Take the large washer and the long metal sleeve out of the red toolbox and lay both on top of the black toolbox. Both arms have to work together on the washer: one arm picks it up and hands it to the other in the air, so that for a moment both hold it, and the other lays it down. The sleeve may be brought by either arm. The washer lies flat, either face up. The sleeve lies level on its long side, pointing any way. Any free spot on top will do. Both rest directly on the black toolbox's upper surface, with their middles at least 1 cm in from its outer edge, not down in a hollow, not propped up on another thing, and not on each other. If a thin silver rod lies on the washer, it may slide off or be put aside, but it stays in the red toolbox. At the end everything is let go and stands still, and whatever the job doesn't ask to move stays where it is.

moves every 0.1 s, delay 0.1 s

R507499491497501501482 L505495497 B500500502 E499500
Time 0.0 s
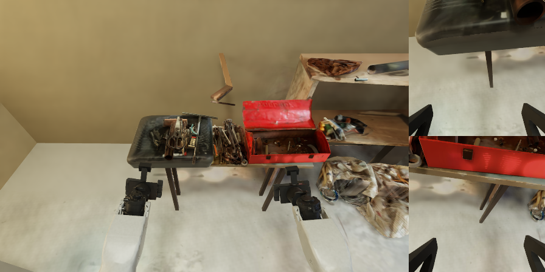C546 R584684360506563577599486504089e579651209 L441683362490563577599516499089e449651211 E500547

R513498482493502502481 L512488496501502500500
R525494471490504503490 L519481493501503499500
R532496462487505503500 L524479490500504499500
R539502448484506503500 L529474487500504499500
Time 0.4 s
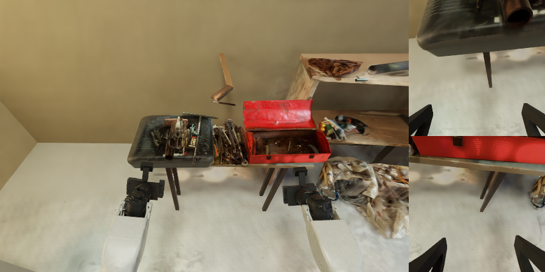C546 R593683350507574567600490501069e584650206 L445677359492563577599516497089e449651209 E500547

R521498470490503502500 L519482492
R531497458484503503500e647448491 L522480490501503500500
R549495440477506504500e662429490 L530474486500505500500
R564494421470508505500e671410488 L536467482500506499500
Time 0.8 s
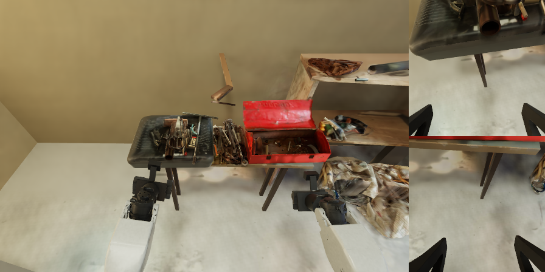C546 R597681345506577564600494498069e600646202 L455669354495563577598517492089e450651205 E500547

R575495404463510506500e675393485 L537465484501505499500
R584495388457511507500e678374485 L532468485501504499500
R585495380453511508500e674361486 L528474487501504499500
R588493374451511508500e667352487 L524478489500504499500
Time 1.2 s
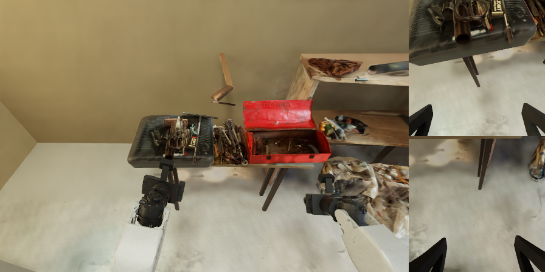C546 R607680337505583556600498493069e620637200 L468657348501562579597517485089e455651201 E500547

R585491377452511507500e656349492 L519484491e583497492
R580489381453510507500e645347497 L519485491498501498500e578495494
R570488392457509506500e626360500 L517489492e556495496
R560488405461508504500e608374503 L512492494e535496497
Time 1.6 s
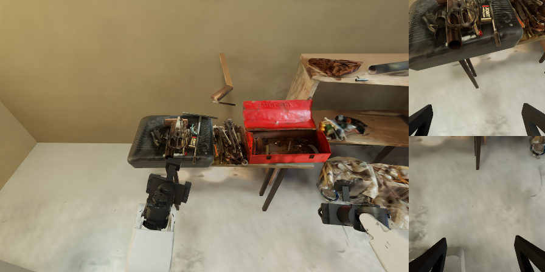C546 R617682325503590543600501490069e638624197 L473653345503563578597518482089e470650199 E500547

R550486418466507503500e591389506 L507495498
R541486432471505502500e575404508 L501498500
R531487444476504501500e559421509 L498498501e495501500
R523489456481503501500e544437508 L501498501e495501500
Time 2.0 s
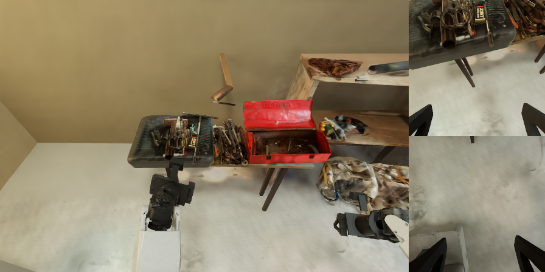C546 R625681312502597526599502486069e653608196 L475652344504563577597516482089e477650198 E500547

R516491469486502500500e530455507 L501498501e495501500
R510494482492501499500e517473505 L500498501e495501500
R504498495 L500498501
R498502498 Le495501500
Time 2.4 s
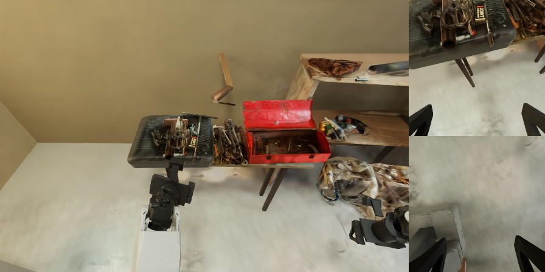C546 R631677306503599515599499484069e662596198 L475652344504563577597516482089e477650198 E500547

R495503497 Le495500499
R496502498 Le495500499
R497501498 Le495500499
R498501499 Le495500499
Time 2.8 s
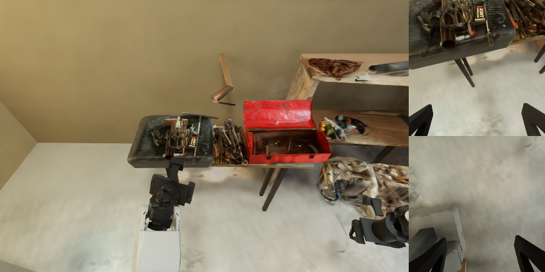C546 R630677305503599514599500484069e661596198 L475652344504563577597516482089e477650199 E500547

Le495500499
Le495500499
Le495500499
B505500501
B510501502
B515501503
B518502504
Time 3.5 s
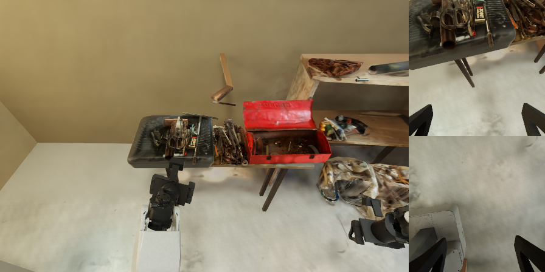C546 R630678306502599514599500484069e661596199 L475652345504563577597515482089e477650200 E500547

B519503504
B519503505
B519503504
B520503504
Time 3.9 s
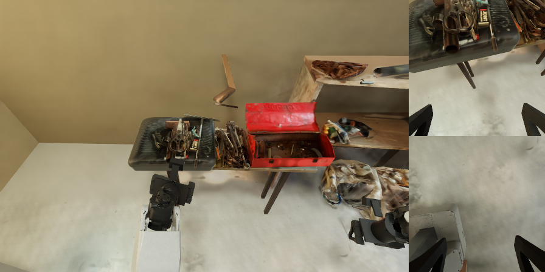C547 R633680303502599514599500484069e664598196 L478654342504563577597515483089e480651196 E500547

B520503504
B520503504
B519503505
B519503504
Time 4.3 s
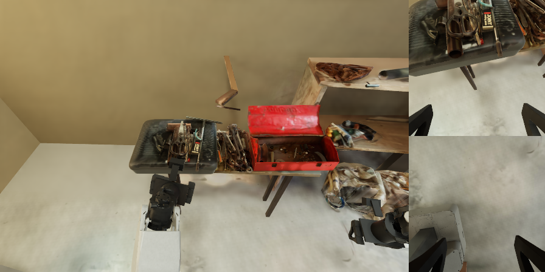C546 R632684307502599514599500485069e664603200 L477658345504563577597515483089e481656199 E500547

B519503504
B519503504
B520503504
B520503505
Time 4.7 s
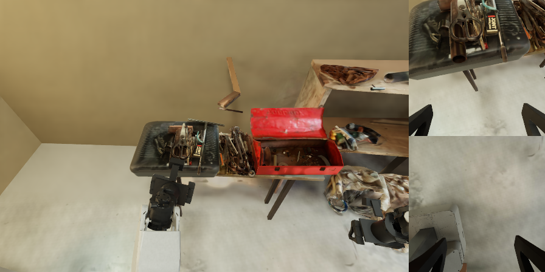C546 R626678304503599514599500483069e657597197 L472653345505563577597515481089e473650199 E500547

B520503504
B519503504
B519504504
B519504504
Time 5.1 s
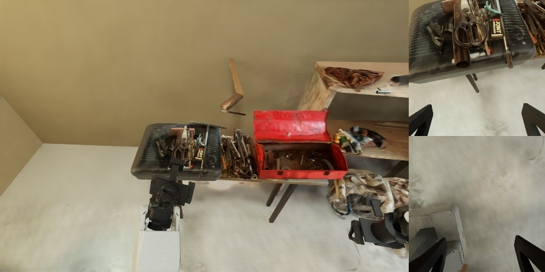C547 R629682305502599514599500484069e661601198 L474657344504563577597515482089e477654198 E500547

B519504504
B520503504
B520503505
B520503505
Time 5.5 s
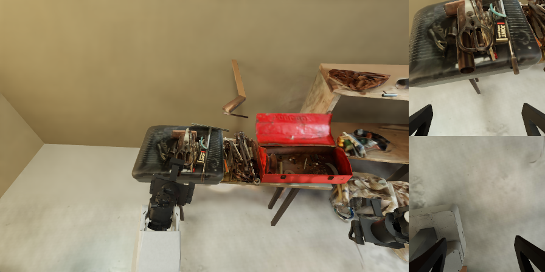C546 R633681307502599514599500484069e664600199 L478656346504563577597515482089e480653200 E500547

B519503504
B519503504
B519503504
B519503504
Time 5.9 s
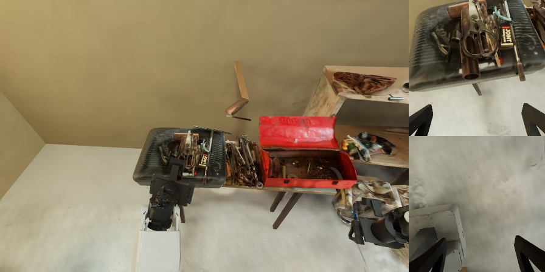C546 R633680303502599514599500484069e664599196 L478654343504563577597515482089e480652198 E500547

B520503504
B520503504
B520503504
B519503505
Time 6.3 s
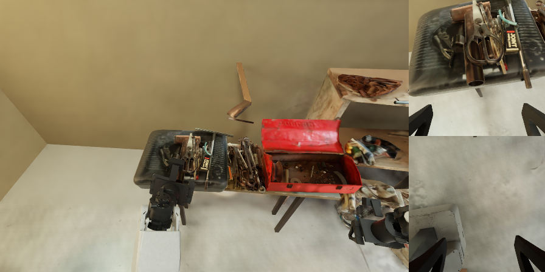C547 R630682305502599514599500485069e662601198 L475656344504563577597515483089e478654198 E500547

B519503504
B519503504
B519503504
B520503504
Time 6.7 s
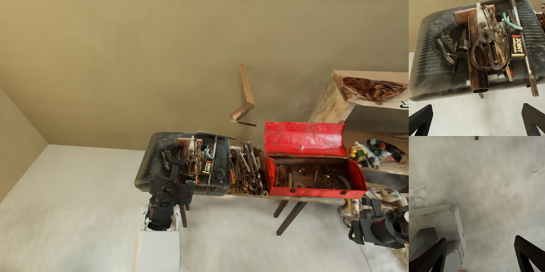C547 R628684306502599514599500484069e659603199 L473659345504563577597515482089e475656199 E500547

B520503504
B520503504
B519503504
B519503505
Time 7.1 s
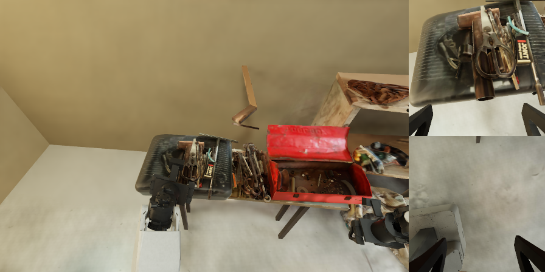C547 R629683305502599514599500484069e661602197 L474658343504563577597515483089e477655197 E500547

B519503505
B519503504
B520504504
B520504504
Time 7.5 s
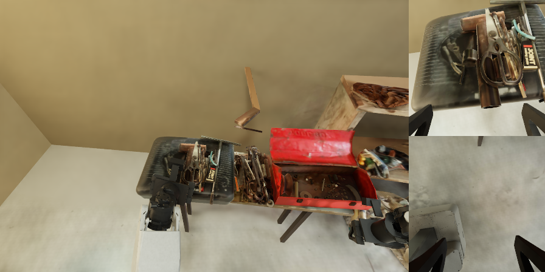C546 R637678308502599514599500485069e668597201 L481653346504563577597515483089e484650201 E500547

B520504504
B519503504
B519503504
B519503504
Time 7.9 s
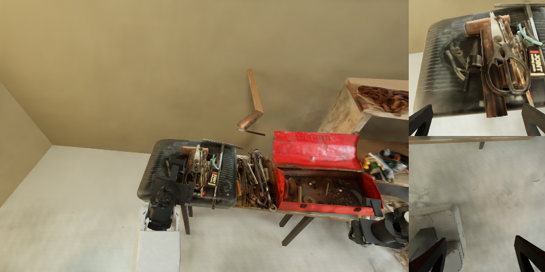C546 R630680309502599514599500485069e662598203 L475654348504563577597515483089e478651202 E500547

B519503504
B520503504
B520503505
B520503505
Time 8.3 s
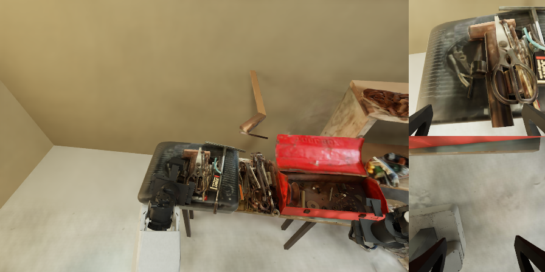C546 R631681306502599514599500484069e662600199 L475656345504563577597515483089e478653199 E500547

B520503504
B519503504
B519503504
B519503504
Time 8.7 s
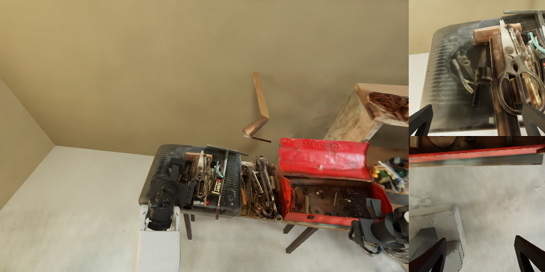C546 R629679307502599514599500484069e661598200 L474654346504563577597515482089e477651201 E500547

B519503504
B520503504
B520503504
B520503505
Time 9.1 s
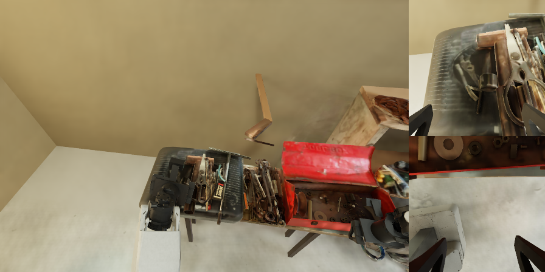C546 R631681307502599514599500485069e663599200 L476655345504563577597515483089e479652199 E500547

B520503505
B519503504
B519503504
B519503504
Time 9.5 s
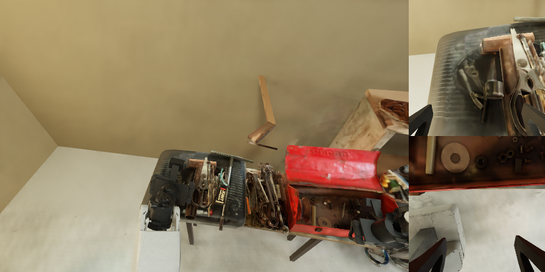C547 R632681307502599514599500486069e665600201 L476656344503563577597515484089e481653198 E500547

B519503504
B520503504
B520503504
B520503504
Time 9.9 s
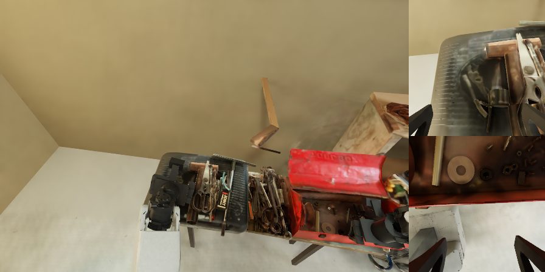C546 R632679303503599514599500483069e662598195 L477654343505563577597515481089e479651197 E500547

B520503505
B519503505
B519503504
B519503504
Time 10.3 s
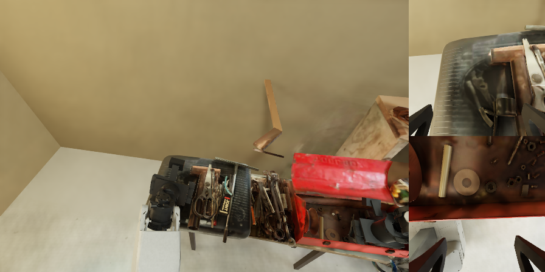C546 R629682306502599514599500484069e661600199 L474656345504563577597515483089e477653199 E500547

B519503504
B520503504
B520503504
B520503504
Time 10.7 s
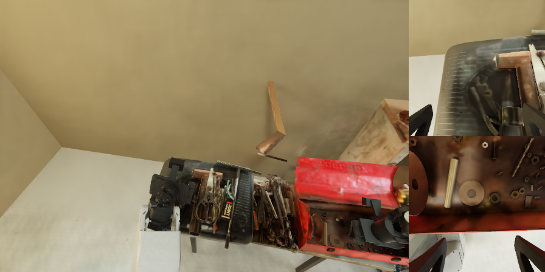C547 R633684304502599514599500484069e664603196 L478658342504563577597515482089e480656196 E500547

B515503503
B509502502
B505502501
hold
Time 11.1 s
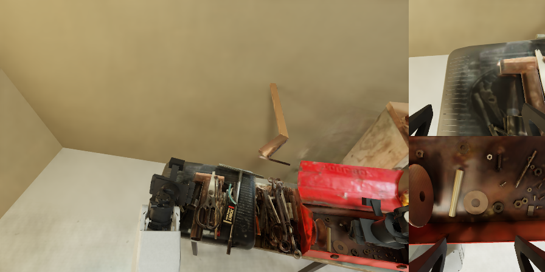C546 R626678306502599514599500484069e657597198 L471653345504563577597515482089e473650199 E500547

hold
hold
hold
R495504505503502503465
R490508511505505505465
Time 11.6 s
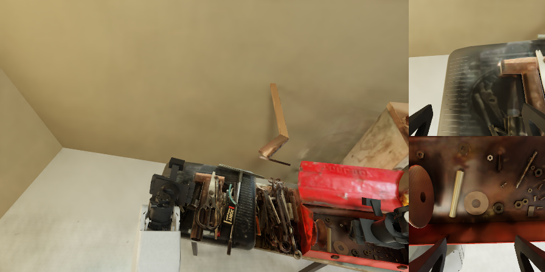C546 R625678306501599516599501484056e656598198 L471653344504563577597515482089e473650199 E500547

R482516519508510508479e495510506
R478521526510513511500e493513509
R485527524509509508500
R495532523508507505500
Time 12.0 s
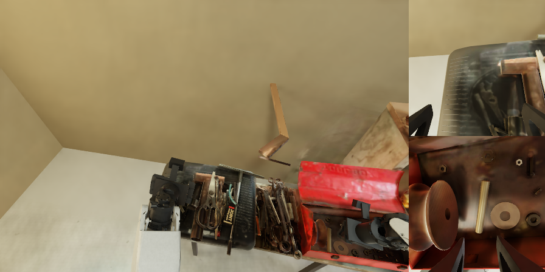C546 R618687313493596528595515472033e653604199 L471653344504563577597515482089e473650199 E500547

R494534511503504503500e488518507
R494530500e495508508
R500512501
R505497507
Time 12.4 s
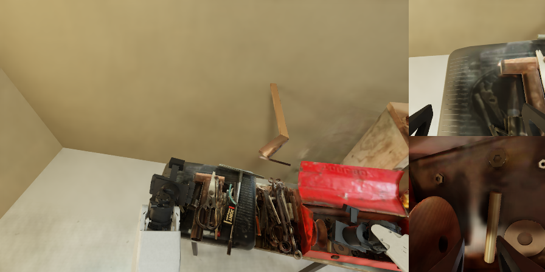C546 R614701313489595529593520469033e649610201 L471653344504563577597515482089e473650199 E500547

R504494508
R502498502
R501499501
hold
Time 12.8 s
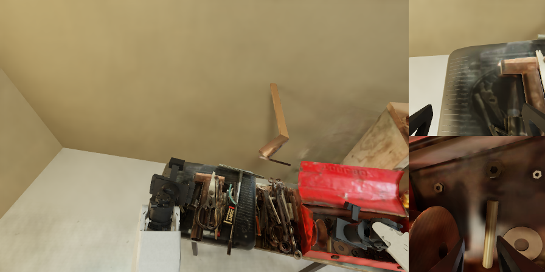C546 R615699316490595530593520469033e649610202 L471653344504563577597515482089e473650199 E500547

hold
R501503501
R502505501500499500500
R502506501
R501507500e504495505
R501507501500499501500e505494506
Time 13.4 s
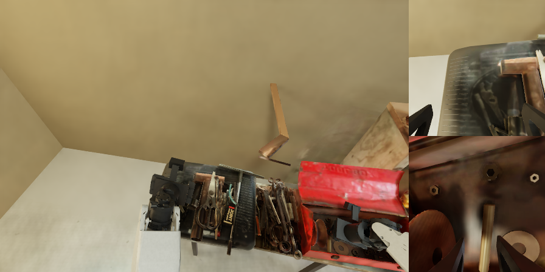C546 R616701316490595531593519470033e649610202 L471653344504563577597515482089e473650199 E500547

R502504501
R505503503
R503505503501499500500
R501506501
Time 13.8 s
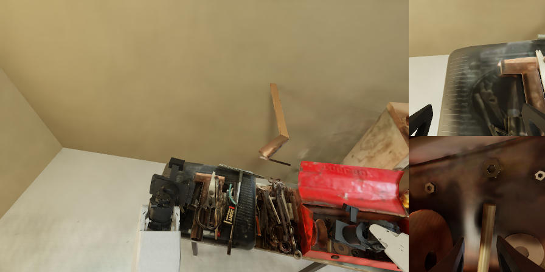C546 R617703316489595531594520471033e650609204 L471653344504563577597515482089e473650199 E500547

R500507500e502497505
R499508499e502497506
R500505501
R503503503
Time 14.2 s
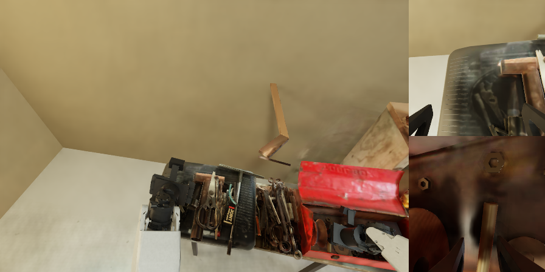C546 R616707315489595530594520472033e650609205 L471653344504563577597515482089e473650199 E500547

R501505503
R500505501
R500505500
R497506500
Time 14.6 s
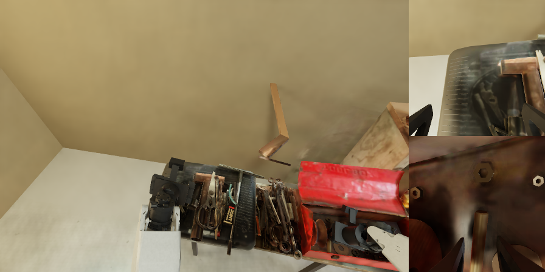C546 R618708316490595531594519472033e650609206 L471653344504563577597515482089e473650199 E500547

R497505500
R498502500e501498503
Re502497503
hold
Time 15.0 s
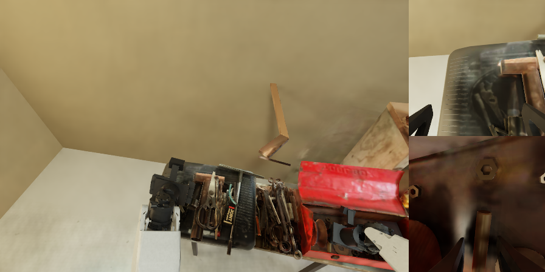C546 R617709316489595531594520472033e650610206 L471653344504563577597515482089e473650199 E500547

hold
hold
hold
R499500500500500500467
R500500501500500500467
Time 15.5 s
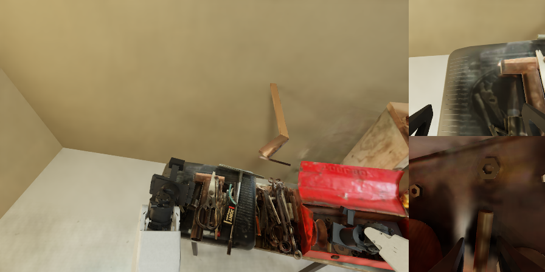C546 R617709316489595531594520471019e650609206 L471653344504563577597515482089e473650199 E500547

R499500500500500500482
R500500500500500500487
R500500500500499500487
R500500500500499500487
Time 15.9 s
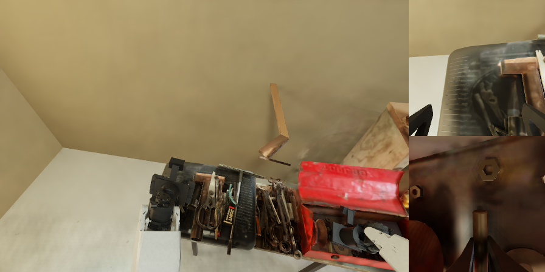C546 R617709316489594531594520471014e650609206 L471653344504563577597515482089e473650199 E500547

hold
hold
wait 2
R500488500 L493501498499504500500
R500477500 L486503496498508500500
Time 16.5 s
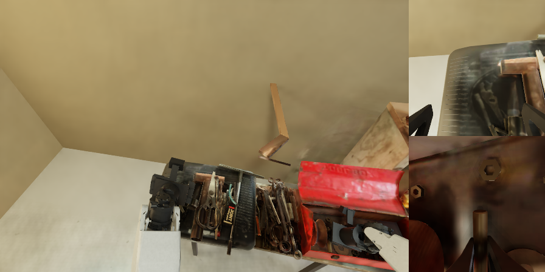C546 R617709316489594531594520472014e650608206 L471653344506564577597515481089e471650199 E500547

R500459500 L470504493497512502500
R499447501 L463505492496515502500
R493440500500493499490 L457506489494521502500e418498504
R487437500500488498490 L450507488493525502500e409491506
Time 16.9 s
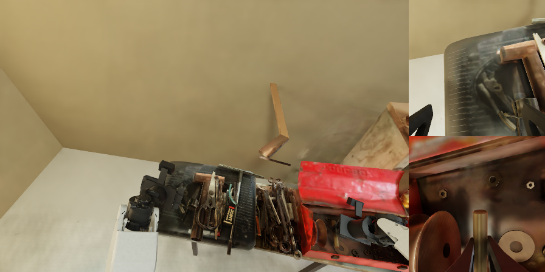C546 R617692318489594531594520472014e656600207 L463655341518567572593512465089e455651199 E500547

R474439504501483498490 L442508487492527502500e402485508
R465443509502479497490 L438510485490530502500e397477510
R451462514502478497490 L433511482489533502500e395470512
R437477519503478499490e486526530 L427510481489535503500e395464515
